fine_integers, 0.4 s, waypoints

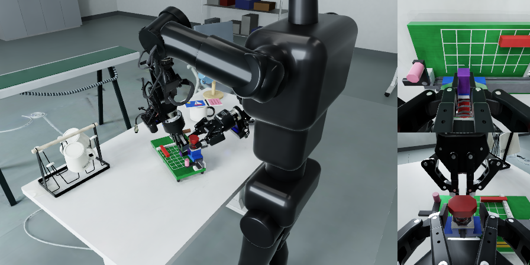R 304 57 104, 42 82 -39, 89 -45 2, 55. L 322 98 76, -10 -24 -97, 90 -44 1, 16. Camera -257 801 704, 50 -69 -52, -81 -59 0
30374,5658,10392,-18875,-11800,-12686,5507,32220,9825,7628,25265,15698,-3222,1613

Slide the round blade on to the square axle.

28777,1353,11946,-19117,-12195,-12405,5415,32221,9815,7630,25265,15696,-3220,0
